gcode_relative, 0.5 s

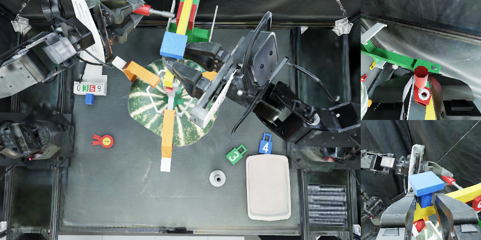R 137 11 487, 53 84 -10, 82 -54 -20, 18. L 257 83 410, 66 -68 -30, 35 -7 93, 17. Camera 0 -2 853, 9 0 -100, 1 -100 0

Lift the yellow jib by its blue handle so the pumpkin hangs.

T1 G91 G1 X-0.8 Y-0.3 Z2.4 A0.0 B0.3 C-0.1 S3.8
T2 G91 G1 X0.9 Y-2.4 Z0.5 A0.0 B0.0 C0.0 S2.0
